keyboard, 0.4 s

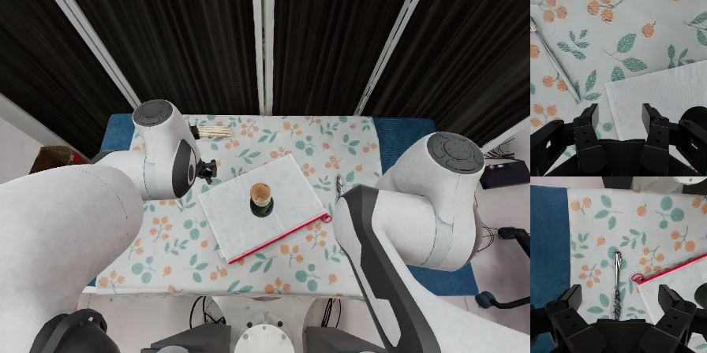R 236 644 172, 0 100 0, -100 0 -4, 85. L -197 736 304, 1 100 1, 97 -1 23, 50. Camera 864, -1 92 40, 100 1 0

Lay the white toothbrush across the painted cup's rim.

L> a47 f21 w9 q10
